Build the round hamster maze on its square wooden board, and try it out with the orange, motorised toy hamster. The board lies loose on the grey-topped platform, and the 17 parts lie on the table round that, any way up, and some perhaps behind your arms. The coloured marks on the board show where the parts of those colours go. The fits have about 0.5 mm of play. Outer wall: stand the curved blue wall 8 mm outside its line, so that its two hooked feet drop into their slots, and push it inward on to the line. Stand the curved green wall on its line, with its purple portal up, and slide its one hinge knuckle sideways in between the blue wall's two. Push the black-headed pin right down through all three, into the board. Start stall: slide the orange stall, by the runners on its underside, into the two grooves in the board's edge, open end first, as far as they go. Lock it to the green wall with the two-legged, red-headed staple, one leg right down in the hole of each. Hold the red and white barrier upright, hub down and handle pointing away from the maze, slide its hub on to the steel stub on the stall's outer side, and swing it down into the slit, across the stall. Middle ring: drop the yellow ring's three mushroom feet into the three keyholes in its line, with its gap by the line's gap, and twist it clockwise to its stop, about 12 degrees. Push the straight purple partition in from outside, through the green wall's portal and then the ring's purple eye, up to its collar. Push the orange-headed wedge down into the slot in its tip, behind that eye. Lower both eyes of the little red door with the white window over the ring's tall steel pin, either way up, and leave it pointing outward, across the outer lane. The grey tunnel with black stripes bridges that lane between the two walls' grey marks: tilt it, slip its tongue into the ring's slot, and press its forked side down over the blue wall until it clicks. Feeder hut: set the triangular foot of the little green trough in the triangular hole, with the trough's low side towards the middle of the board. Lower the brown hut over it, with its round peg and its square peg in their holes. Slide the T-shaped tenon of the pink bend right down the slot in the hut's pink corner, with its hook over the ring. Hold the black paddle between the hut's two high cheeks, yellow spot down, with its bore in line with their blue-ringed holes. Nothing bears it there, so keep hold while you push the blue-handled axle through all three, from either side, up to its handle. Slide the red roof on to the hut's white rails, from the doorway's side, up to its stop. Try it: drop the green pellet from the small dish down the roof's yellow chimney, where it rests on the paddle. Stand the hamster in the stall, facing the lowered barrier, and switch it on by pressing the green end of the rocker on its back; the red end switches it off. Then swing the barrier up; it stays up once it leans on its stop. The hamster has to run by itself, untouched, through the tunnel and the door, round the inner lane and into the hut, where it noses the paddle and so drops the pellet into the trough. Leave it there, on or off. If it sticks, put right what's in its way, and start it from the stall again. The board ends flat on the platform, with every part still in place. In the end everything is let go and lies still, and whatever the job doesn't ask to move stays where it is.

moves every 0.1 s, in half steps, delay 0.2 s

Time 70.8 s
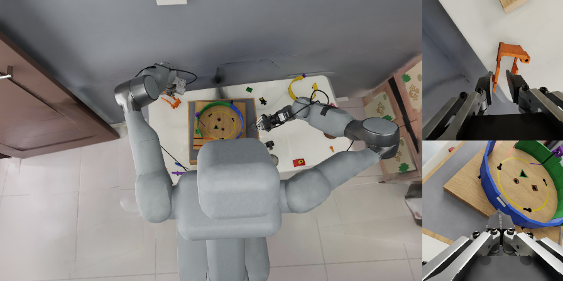C572 R548797358428570497461464585000e642686308 L446808419492598520467516407022e440669340

R505510498 L489530512500516504500
R505508498 L491522508500512504500
R505508498e504510493 L492518507500508504500
R505508498e504512493 L493518505498506503500
R507508499 L495518502e485526498
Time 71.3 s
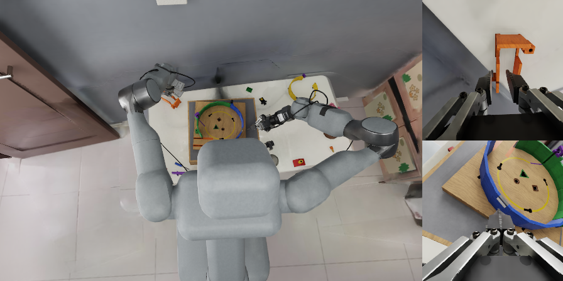C572 R547798358428570497461464584000e642686308 L442814422489597520454513412022e439676342

R507508499 L494514503501504503500e481524496
R510508499 L500514504
R508508498 L500514504500502500500
R507508499 L498512503499504502500
R507508499 L499506502
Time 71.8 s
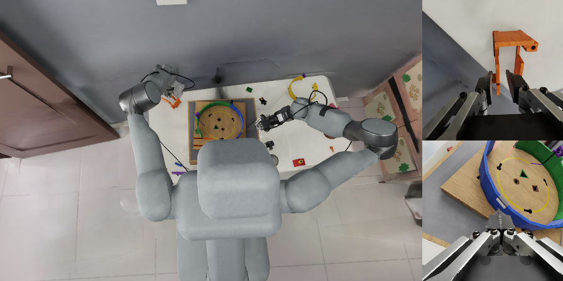C572 R547798358428570497461464585000e642688308 L441818423488597520450512414022e438681342

R507506499 L498504499e490506497
R509506500 L497502498e489506496
R509506500
R509506500
R509506500
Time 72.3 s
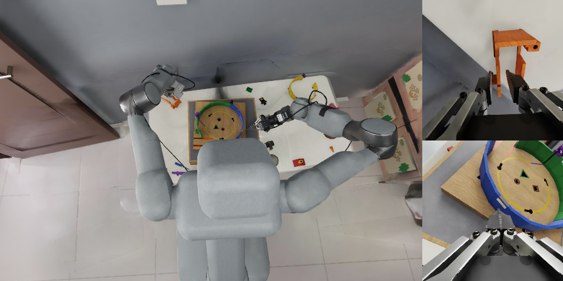C572 R547798358428570497461464585000e642688308 L441819423488597520449511415022e438683342

R507506499
R505504498
R505502498
R505502498
R504504498
R504504498
R504502498
R504502498
R504502500
R504502498
R504502498
R504502498
R504502498
R503502499
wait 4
L501512503
L500522504
L502518504
